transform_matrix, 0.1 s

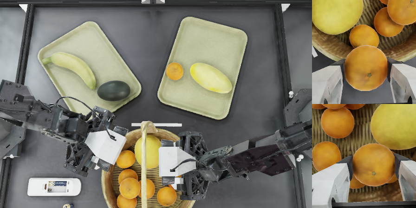R -123 -38 100, 0 55 -84, 100 1 1, 46. L -87 110 126, -16 -35 -92, -91 41 1, 45. Camera -167 -19 839, 27 2 -96, 0 -100 -2
right matrix: -0.010 1.000 -0.001 -0.123 0.836 0.009 0.549 -0.038 0.549 0.005 -0.836 0.100; gripper: 0.046
left matrix: -0.373 -0.913 -0.163 -0.087 -0.842 0.407 -0.353 0.110 0.389 0.005 -0.921 0.126; gripper: 0.045

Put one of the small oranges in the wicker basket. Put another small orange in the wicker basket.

right matrix: -0.033 0.999 -0.017 -0.150 0.826 0.037 0.563 -0.021 0.563 0.004 -0.826 0.082; gripper: 0.041
left matrix: -0.427 -0.885 -0.186 -0.122 -0.810 0.466 -0.357 0.096 0.402 -0.002 -0.916 0.098; gripper: 0.039
